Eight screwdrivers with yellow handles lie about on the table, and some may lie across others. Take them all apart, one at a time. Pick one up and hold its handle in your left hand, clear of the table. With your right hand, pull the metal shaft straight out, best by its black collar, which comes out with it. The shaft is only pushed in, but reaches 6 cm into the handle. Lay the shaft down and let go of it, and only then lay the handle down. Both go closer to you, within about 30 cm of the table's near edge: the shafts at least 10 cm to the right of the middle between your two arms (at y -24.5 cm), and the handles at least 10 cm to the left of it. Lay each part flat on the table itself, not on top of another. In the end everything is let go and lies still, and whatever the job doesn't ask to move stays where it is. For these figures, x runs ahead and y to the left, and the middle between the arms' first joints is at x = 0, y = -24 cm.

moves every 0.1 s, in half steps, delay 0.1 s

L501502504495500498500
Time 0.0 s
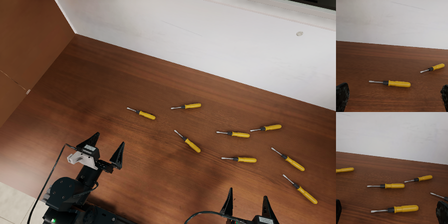C566 R561642251524508597597494477093 L454642292537507593593492464093

L505506507490500495500
L516516519469496486500
L525516531452492476500
L533518547433482466500
L535516557424470459500
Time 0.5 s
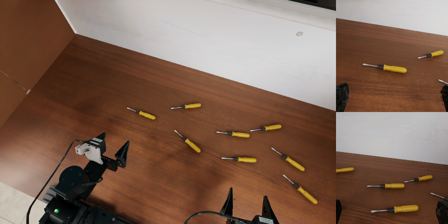C566 R561642251524508597597494477093 L458650294537528589593481467093

L538516565420460456500
L539518566420450456500
L542518567422442460500
L546518568425436463500
L549516569429428468460
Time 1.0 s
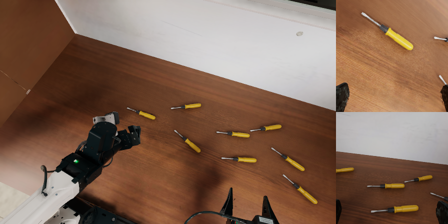C566 R561642251524508597597494477093 L465660305525573563590459513093

L551520570430424474460
L554524571433420481476
L558526572435418487494
L557526568442418495500
L557528564449420501500
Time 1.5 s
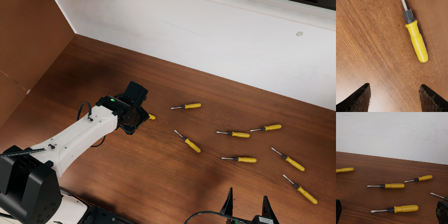C566 R561642251524508597597494477093 L473668317506597522568480571049

L548522550464436501500
L539516539477450501500
L525506520489470500500
L518500514497482497500
L513500506499490498500
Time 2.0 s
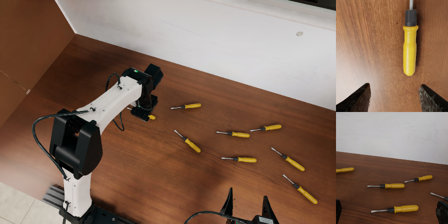C566 R561642251524508597597494477093 L479672325498600500541501591049

L510502503
L510504503
L509504501
L507504502
L504502500
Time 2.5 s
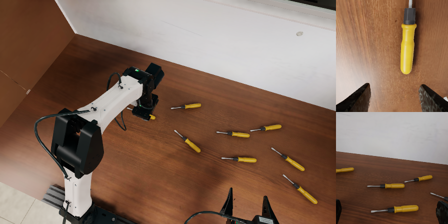C566 R561642251524508597597494477093 L480672325499600500538500593049

hold
hold
hold
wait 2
L500502504
L500502511
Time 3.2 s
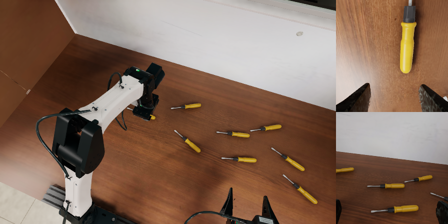C566 R561642251524508597597494477093 L481672325499600500538501593049

L500512522
L499522530
L496548523
L494568513
L491574504
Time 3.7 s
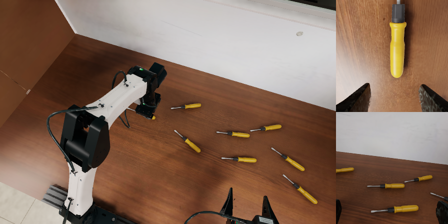C566 R561642251524508597597494477093 L483677329499600500537500593049

L484578491494502502500
L480560488494502502500
L481538490
L482520492
L483514496
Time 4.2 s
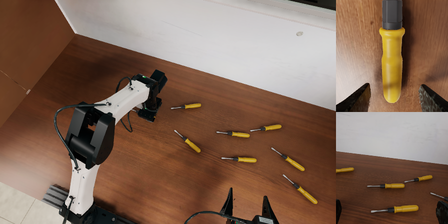C566 R561642251524508597597494477093 L483686329500600500537500593049

L483514494
L483514496
L483514494
L486508497
L493504498
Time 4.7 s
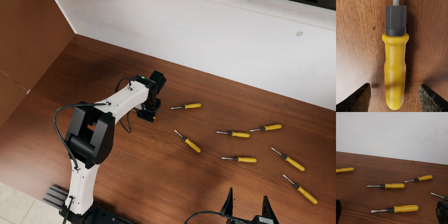C566 R561642251524508597597494477093 L482688329499600499538501593049

hold
hold
hold
L500498500500500500460
L500498500500500500460
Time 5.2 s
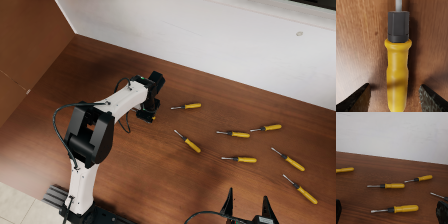C566 R561642251524508597597494477093 L481688329499600499538501592038

L500498500500500500474
L500498500500500500484
L500498500500500500484
L500498500500500500484
R494502502497498503500 L500490500
R487504505493498505500 L500480500
R458510519481492516463 L503446501
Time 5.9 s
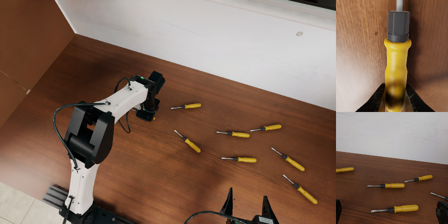C566 R560643251523510597597494478093 L481688329499600499538501592017

R434510528470490529463 L503412501501504497490
R416500537462492541484 L507392491505520485490
R411488546461498548500 L509384475509538473490
R405488552458502553500 L503406437508562460490
R400490557456502558500 L495440401503580452490
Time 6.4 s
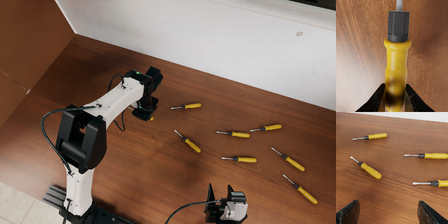C566 R540653257502545589600507495056 L480677323503600495548503587017

R390490560456500562500 L493470384503594447490
R379490563457496566500 L497478379507600441490
R363494562454490570500 L502476379516602436490
R356494561452488570500 L504472380522602431490
R350496557449484572500 L507470381530600428490
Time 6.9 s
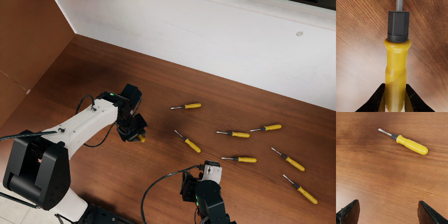C566 R519660268481573565593535488056 L475674298530594486584481550017

R348496555446482571500 L507472381535600426490
R350494550447482568500 L509472387542592426490
R353492547451482567500 L510474393545586424490
R382484533462486556500 L512474422540566437490
R410480522472488543500 L514476449536550449490
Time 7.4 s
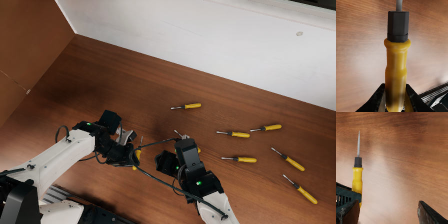C566 R494666278448578534576561478056 L472673273556579475581442496017

R442474512483492528500 L515476479525532465490
R461472509492494518500 L512480493516518476490
R472474507498496512500 L511482500511508485490
R478478509502498510500 L509486501506504489490
R480480510501498508500 L509486501505502491490
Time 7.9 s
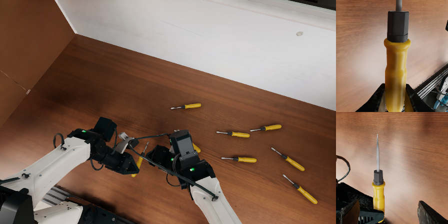C566 R487665279437574524569567473056 L473672268563573473569432477017

R483482511502498506500 L507486502503502492490
R485484510 L505488502504500494490
R491490506 L505492502
R497496503 L503496501
hold
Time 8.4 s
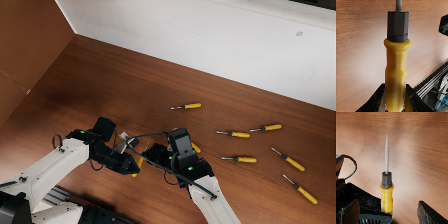C566 R485663280435572524567569474056 L474670268565571475567430474017

hold
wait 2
R499502503
R498502507498500501500
R489512515
R480520521496498501500
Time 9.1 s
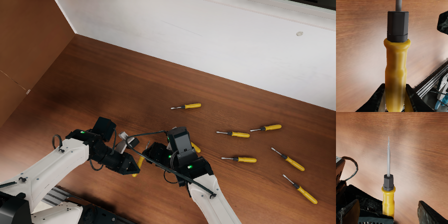C566 R484663281435572524567569474056 L474670268566571475566430474017

R469532519
R462536517
R468528511
R478522509
R490510508
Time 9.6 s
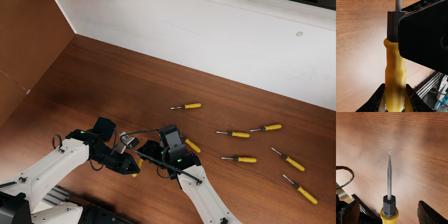C566 R478670284434572520567569474056 L474670268566571475566430475017

R497502508
R502500506
R503500507
R503500507
R502500506
R502500506
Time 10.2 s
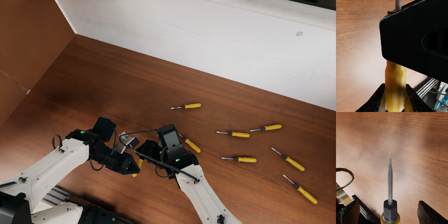C566 R477670285433572520567570473056 L474670268566571475567430475017

R503502503
R503502503
hold
hold
hold
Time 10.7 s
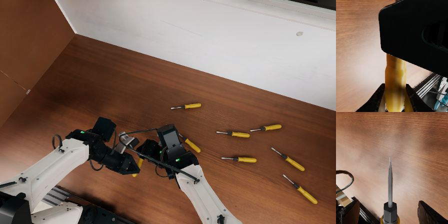C566 R477670285434572522567569473056 L474670268566571475567430475017

hold
R500500500500500500460
R499500498500500500460
R500500500500500500465
R499500498500500500483
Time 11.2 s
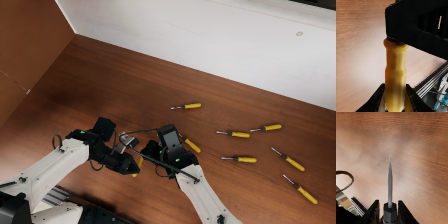C566 R477671285434572522567569473014 L474670268566571475567430475017

R499500498500500500489
R499500498500500500489
R499500498500500500489
R501500504
R504500509
R511500534
R522500560
R531498589
R546496611505500502490 L504494494
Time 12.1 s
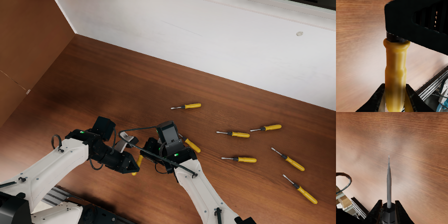C566 R477671288434573518568568472011 L473671270565573477568431475017

R551494609509504501490 L505494491498504494490
R535494572507498502490 L507494495500504494490
R520496524502494499490
R516498498499494498490
R545500456495494487490
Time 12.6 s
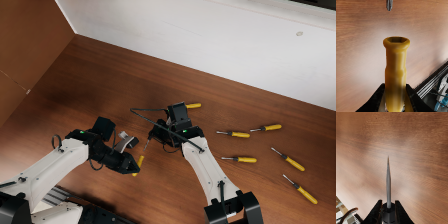C566 R484671304436573522568568471011 L474670269566571476566429475017

R574498426492496475490
R612492392491498461490
R636478380494498453490
R644480375497496448490 L498502501
R649490371495494444490 L496502501
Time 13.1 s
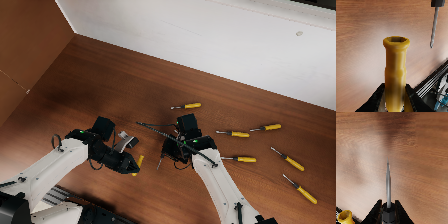C566 R500672284452587511580549465011 L474670269567571475566429474017

R651512365490494442490 L480502508501500508490
R652526363489494440490 L461502515505498513490
R646552369488496442490 L425504534514500525490
R638572375487496445490 L398502553524500534490
R606582405490496457490 L377502565529504540490
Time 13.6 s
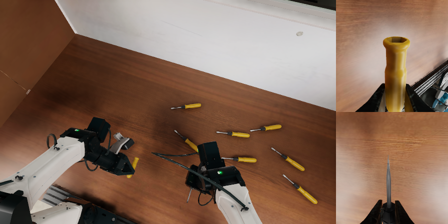C566 R527676257483599503591517463011 L467670268562574474571433478017

R577582433492496469490 L366506563531506546490
R547556460495496481490 L359508562530508548490
R531540469493496488490 L355506557527510552490
R522526474493498492490 L351504554523510553490
R518520474491498495490 L349504553521508554490
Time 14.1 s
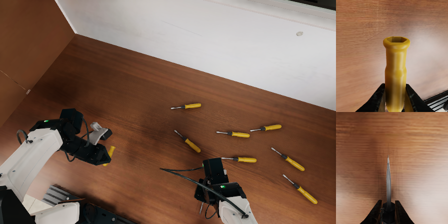C566 R537688250498600502593503465011 L443670279542590488585456470017

R516514474491500495490 L347510549519508553490
R514514475492500497490 L347516549519506553490
R514510475492500497514 L357538547518506551490
R514504475492500497514 L368554541515504548490
R512464480494500496512 L405568520507504534490
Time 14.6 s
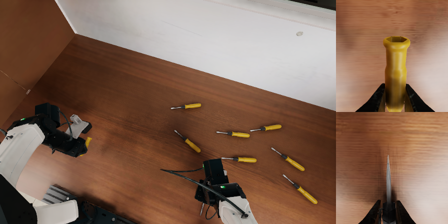C566 R538689249499600501594502465018 L417675290515599501593487465017

R509424486 L438578496496502523490
R507398508 L466562485492502514490
R504390533515500500500 L476542488495500510490
R505426524513500499500 L479520491497498510490
R504460516509500501500 L480510493497496508490
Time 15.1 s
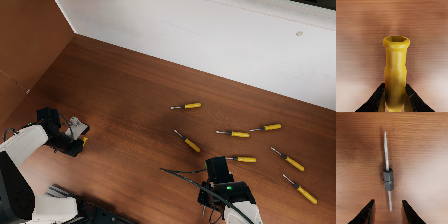C566 R538676246500600496594499465025 L409687292505600503593496462017

R506480509 L483506494498496507490
R505484507 L481506497498496507490
R505484507 L481504497498496507490
R505484507 L481504497498496507490
R503484507 L486504497498498507490
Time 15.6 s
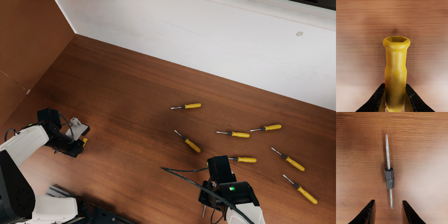C566 R539674246500600497594499465025 L409688291504600503593497463017

R502488506 L492502497
R501494502 L497502497
hold
hold
hold
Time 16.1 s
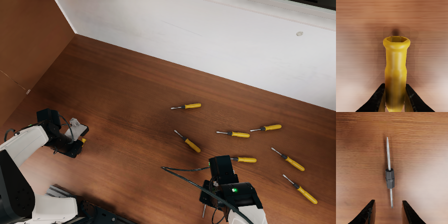C566 R539672247499600499594500465025 L407688291501600502593499463017

hold
L500498500501498497514
L500494500501498497513
L501464502502500499510
L503434501
L517412521506506500500
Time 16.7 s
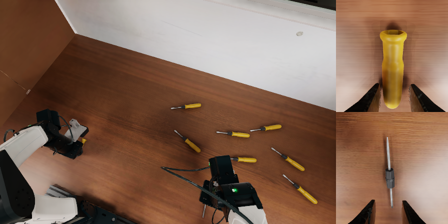C566 R539672247499600499594500465025 L408687288503600498593497464029

L529400551516510502500
L578428568518524497500
L622454577518532491500
L659470582518538485500
L672476587518538480500
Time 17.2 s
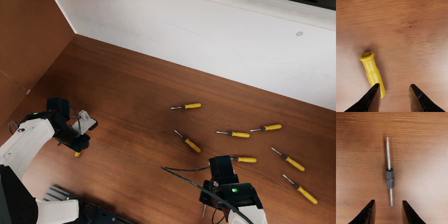C566 R539672247499600499594500465025 L421676296503600502585498448029

L680482586515538479511
L683484587515538479511
L686482584517540478506
L686480584518540480500
L687480581518542480500
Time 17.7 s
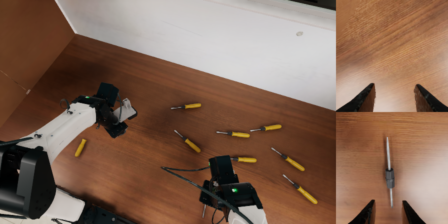C566 R539672247499600499594500465025 L457676312514599508563497422039

L689480581518542480500
L687482577519544482500
L689482576521546483500
L688480574522550485500
L687480573524550484500
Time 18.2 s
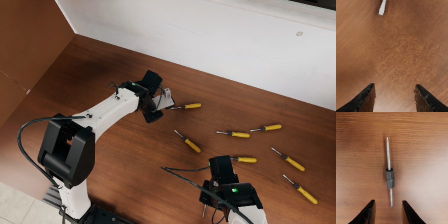C566 R539672247499600499594500465025 L494676329525596514538504407039

L660482557520546486500
L633484542515540490500
L585484525510528492500
L555484513508518493500
L530482499502512495500
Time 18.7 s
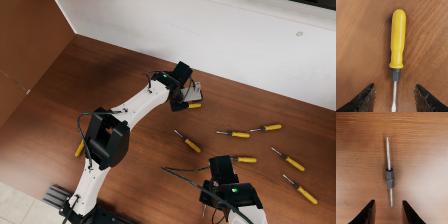C566 R539672247499600499594500465025 L519676340533593518516513402039

L525482497502508495500
L524486495500508496500
L523488493500508496500
L523488493500506496500
L523488493500506496500
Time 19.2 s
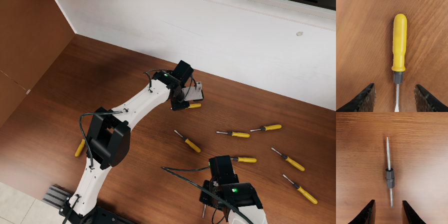C566 R539672247499600499594500465025 L520675341534592519514514402039

L519490493500506496500
L513494495
L504498499
hold
hold
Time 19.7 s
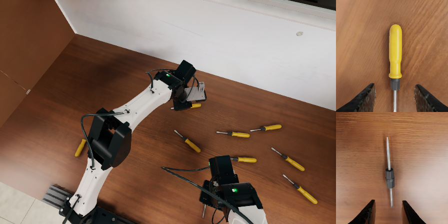C566 R539672247499600499594500465025 L523674340536592518512514402039

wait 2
L510504503
L521510505
L547532510
L566552510
L557566508
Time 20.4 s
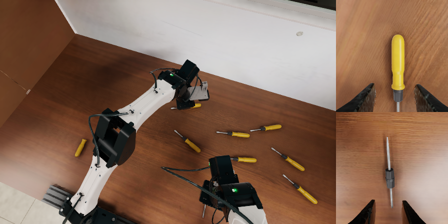C566 R539672247499600499594500465025 L528676342537591518510515402039

L537570507496494501500
L514546509498492501500
L508522514502492499500
L503500514504492499500
L501502513504492499500
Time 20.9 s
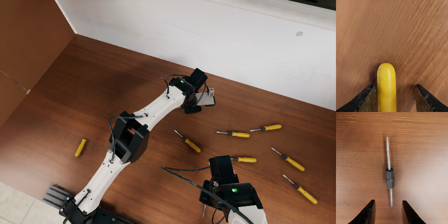C566 R539672247499600499594500465025 L535687341537592515509513401039

L498502512502492499500
L497502510502492499500
L497504508501494502500
L497504508501494502500
L495504509503494501500
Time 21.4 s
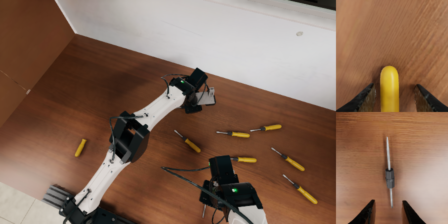C566 R539672247499600499594500465025 L535687342537591516510513401039

L493502505
L494502502
L494502496
L494502496
L494502496
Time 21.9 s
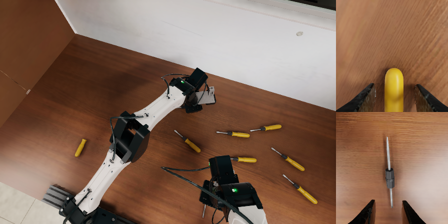C566 R539672247499600499594500465025 L536687343537591518512514402039

L494502496
L496502495
L496502495
L497502497
L497502499
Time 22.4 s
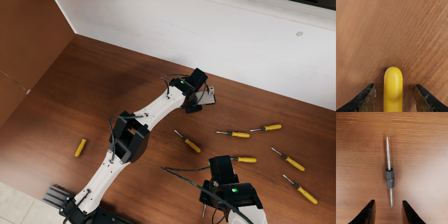C566 R539672247499600499594500465025 L535687343537591518512514402039

hold
hold
L498500501498500501461
L500500500500500500461
L504498505501500497484
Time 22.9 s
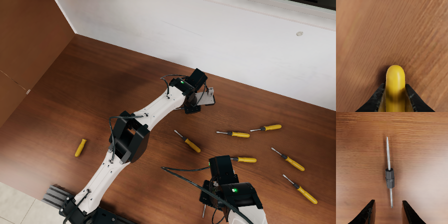C566 R539672247499600499594500465025 L534688342536592517512513402017

L506498504501502497484
L506498504501500497484
R500500504 L503488501
R497498508501500504500 L498480501
R490494523505500513526 L488446492
R483488539509500524526 L479412485500498496490
R471482557513498538512 L473390459494482485490
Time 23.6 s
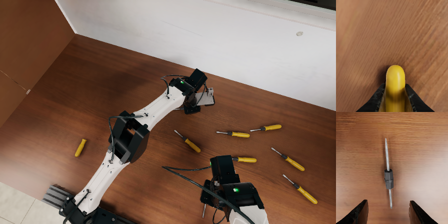C566 R540671248498600500593502464045 L533687341534593515512512401017

R460480567516496545500 L476372445491466471490
R452482570514496552500 L481386419478442455490
R450482569515494554500 L489412395463426444490
R449480572516494556500 L488448371444418440490
R446478571516494558500 L488466361432414441490
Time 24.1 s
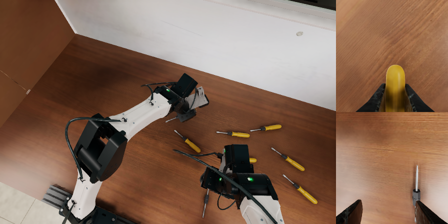C566 R536667261474596512589528465051 L526674327547586520540499409017

R446476571516494558500 L495470356425416439490
R445474569515494561500 L499464356420418439490
R450474565516494556500 L498460370422426443490
R452474559514494552500 L496464381423434446490
R460478541510494541500 L501468416439454459490
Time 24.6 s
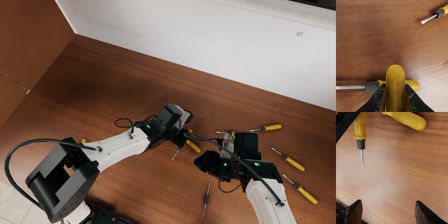C566 R529663275447582522577557470051 L522673301566573517569450448017

R468484528506494532500 L503474441453468473490
R477490518502496523500 L507472469473484481490
R482494514502498516500 L510470481486492486490
R485496512501498514500 L511470489493498488490
R488498509501498513500 L511470489498502490490
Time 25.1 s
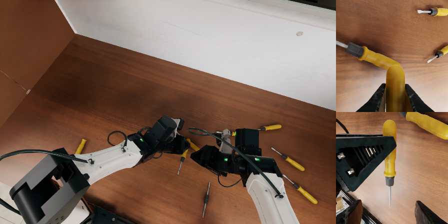C566 R526661278438575524570567473051 L521673293571569515570433476017

R488500509500498511500 L509470490498504490490
R490500508499498509500 L509470490501504491490
R492500507499498509500 L510476492501504491490
R493498505 L506488493
R497498503 L500498496
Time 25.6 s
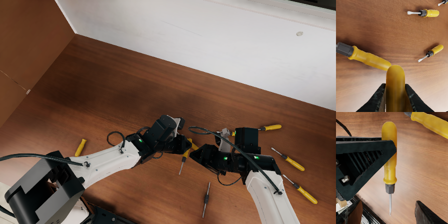C566 R525661279435572523567569474051 L523669292574566514567430475017

hold
hold
hold
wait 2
R498504494
R493506488
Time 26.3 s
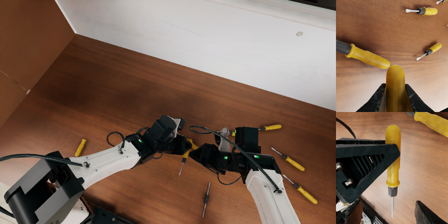C566 R525661280433571523566571474051 L523669292574566513567430475017

R479518478497498499500
R465532464494498500500
R451548463489498500500
R446552472489498500500
R458542480491502499500
